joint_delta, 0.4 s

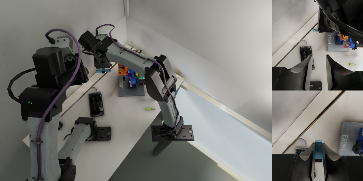R joints 52 114 104 -51 21 43, 317 144 152, 55 14 -82, 10 -99 -10, 13. L joints -5 39 76 -68 0 -11, 164 182 325, 85 -9 -51, 0 -99 17, 26. Camera -192 -8 837, 47 -2 -88, -2 -100 1

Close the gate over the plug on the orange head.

R458427525453369274487 L500500500500500500501
